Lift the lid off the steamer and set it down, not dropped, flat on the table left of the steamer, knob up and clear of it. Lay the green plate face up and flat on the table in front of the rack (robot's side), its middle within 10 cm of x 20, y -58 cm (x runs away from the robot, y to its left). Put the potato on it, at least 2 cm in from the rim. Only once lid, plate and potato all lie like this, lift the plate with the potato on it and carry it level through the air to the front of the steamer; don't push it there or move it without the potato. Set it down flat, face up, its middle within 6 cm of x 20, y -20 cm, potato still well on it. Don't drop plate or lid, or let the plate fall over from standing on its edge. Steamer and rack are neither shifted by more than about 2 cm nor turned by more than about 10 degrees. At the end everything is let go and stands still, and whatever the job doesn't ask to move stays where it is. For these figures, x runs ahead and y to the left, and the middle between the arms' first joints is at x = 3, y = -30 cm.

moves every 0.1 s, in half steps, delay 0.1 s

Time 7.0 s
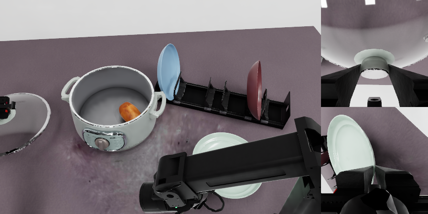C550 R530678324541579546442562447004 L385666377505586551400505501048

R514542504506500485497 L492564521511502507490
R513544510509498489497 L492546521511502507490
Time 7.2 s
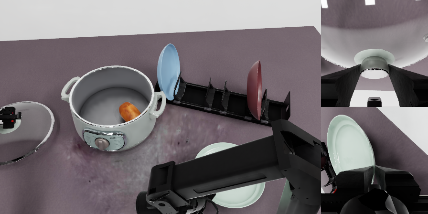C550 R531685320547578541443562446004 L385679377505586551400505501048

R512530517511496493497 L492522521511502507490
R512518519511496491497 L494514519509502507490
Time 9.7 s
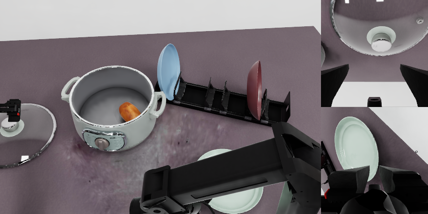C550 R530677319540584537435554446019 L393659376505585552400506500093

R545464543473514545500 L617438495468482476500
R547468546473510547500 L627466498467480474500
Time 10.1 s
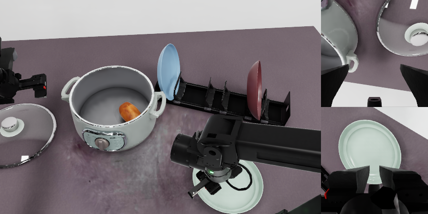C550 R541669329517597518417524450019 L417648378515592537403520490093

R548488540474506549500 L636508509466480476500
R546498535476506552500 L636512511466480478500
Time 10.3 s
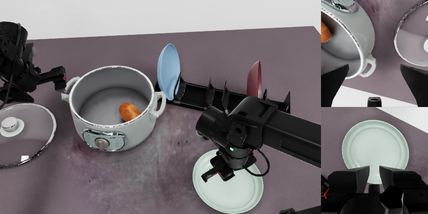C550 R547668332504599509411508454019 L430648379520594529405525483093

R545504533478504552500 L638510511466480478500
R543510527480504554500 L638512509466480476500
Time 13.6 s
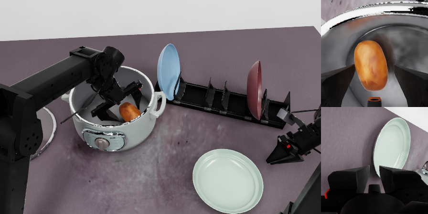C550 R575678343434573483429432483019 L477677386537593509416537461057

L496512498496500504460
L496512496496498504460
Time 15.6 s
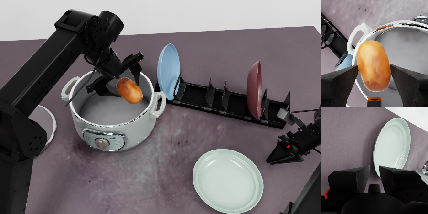C550 R575678343434573483429432483019 L485648379536592512416538462057

L615476422501498492490
L613480428501496492490
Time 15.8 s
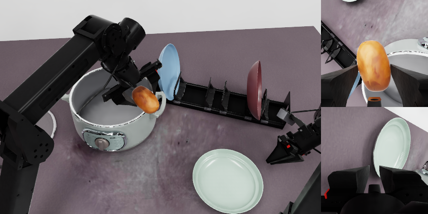C550 R575678343434573483429432483019 L496648371536593511415537463057

L612492430501496492490
L612506430501496492490
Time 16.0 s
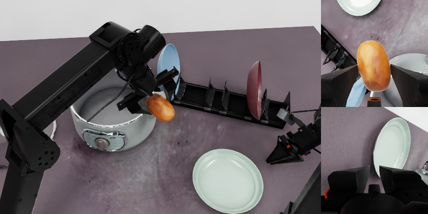C550 R575678343434573483429432483019 L503648365536593510415537462057

L610522432501496492490
L608534436501498492490
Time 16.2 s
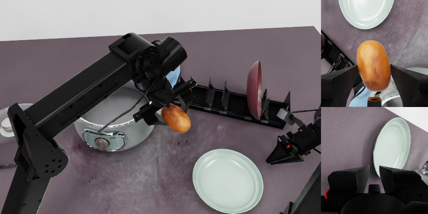C550 R575678343434573483429432483019 L516651356536593510415537462057

L605544439501498494490
L603548441501498494490
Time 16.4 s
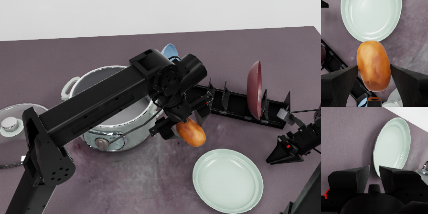C550 R575678343434573483429432483019 L525658349535593509415536462057

L603548439501496494490
L605544441501496492490
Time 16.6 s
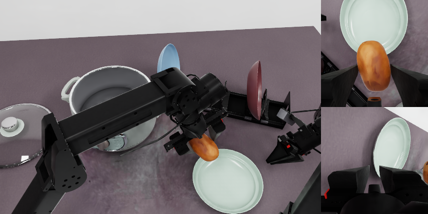C550 R575678343434573483429432483019 L531663345533594508414534461057

L588540453501498490490
L566540465501498492490
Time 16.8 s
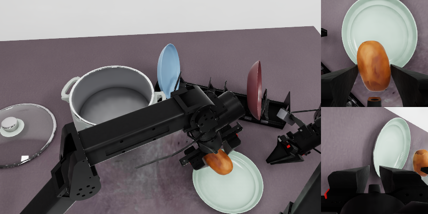C550 R575678343434573483429432483019 L540670338533594508414534461057

L542538487501498494490
L526542501500498496490
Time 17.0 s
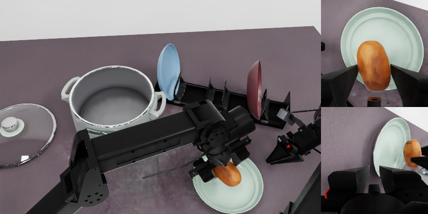C550 R575678343434573483429432483019 L546677334533594507414533461057

L515538506
L511534507500498496490
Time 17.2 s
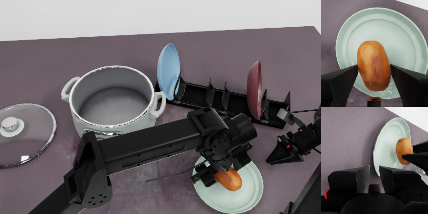C550 R575678343434573483429432483019 L546683334531595507414531460057

L513520508503498494490
L515508508503500492490
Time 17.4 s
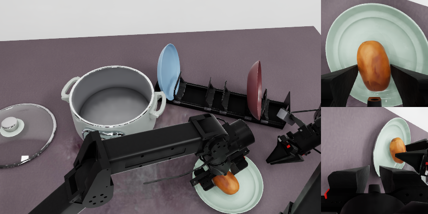C550 R575678343434573483429432483019 L545686335530595507414531459057

L513500506503500492490
L512496503501500492490
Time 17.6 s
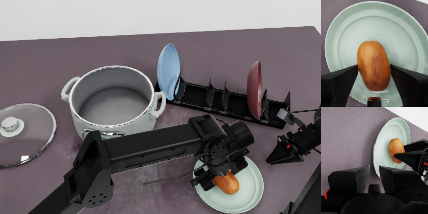C550 R575678343434573483429432483019 L546686335531595508414532459057

L512496503501500494490
L512496503
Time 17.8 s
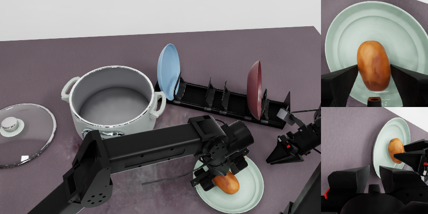C550 R575678343434573483429432483019 L546687335532595508414532459057

L512496503
L510498503
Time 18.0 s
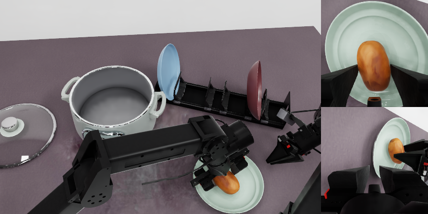C550 R575678343434573483429432483019 L546686335532594508414532459057

L510498503
L508498503
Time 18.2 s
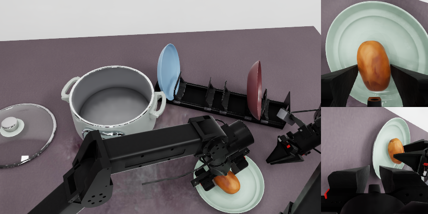C550 R575678343434573483429432483019 L547686335533594508415533459057

L504498500
hold
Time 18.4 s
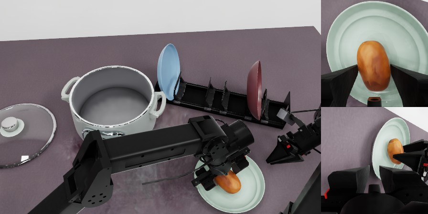C550 R575678343434573483429432483019 L547686335533594508415534459057

hold
hold
L500498500500502500522
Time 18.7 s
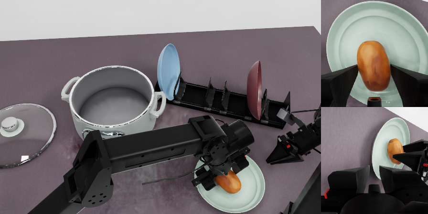C550 R575678343434573483429432483019 L547687335533594508415534459057

L500498500500502500522
L498498500500500500518
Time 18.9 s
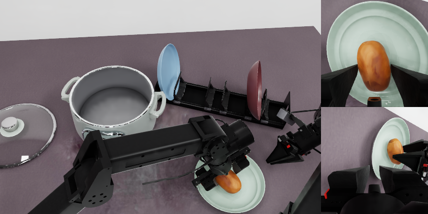C550 R575678343434573483429432483019 L548687335534594508415534459074

L496498500
L496498498
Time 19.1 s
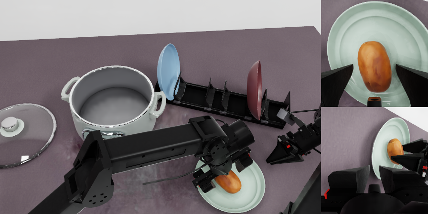C550 R575678343434573483429432483019 L548687335534594508415534459076

L496498498
L496498498
L488480497
L482460496
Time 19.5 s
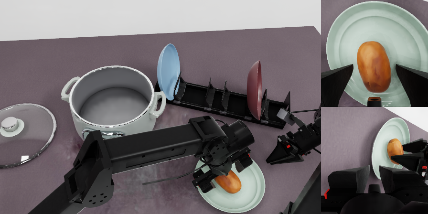C550 R575678343434573483429432483019 L547687335533594507415533459076

L468424494
L456404493
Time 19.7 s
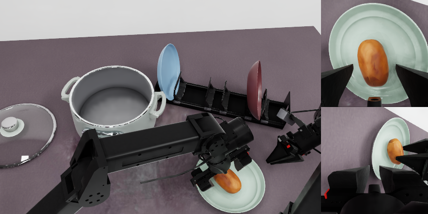C550 R575678343434573483429432483019 L545680335534594508415534459076

L422408495511506505500
L396424496521512510500
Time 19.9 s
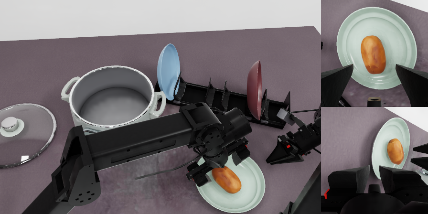C550 R575678343434573483429432483019 L539670333534594509415534461076

L377452504531518513500
L374468510535522514500
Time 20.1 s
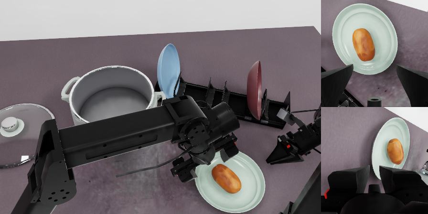C550 R575678343434573483429432483019 L526665332530594514411533468076

R491516495 L372476514539522512500
R479530492 L374474514539522512500
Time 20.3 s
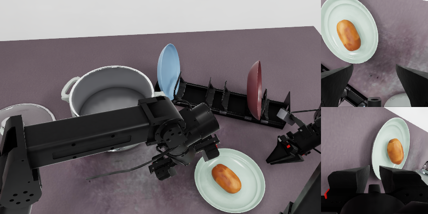C550 R575679343434573483429432483019 L513663333526594522407531478076

R469542490 L376472514541524511500
R466546494 L374472514541524513500
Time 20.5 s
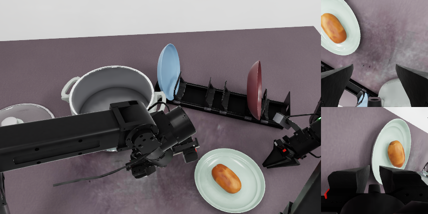C550 R572683341434573482429431483019 L501661333525592531405530489076

R472540497 L374472514539524512500
R478532500 L374470514539524512500
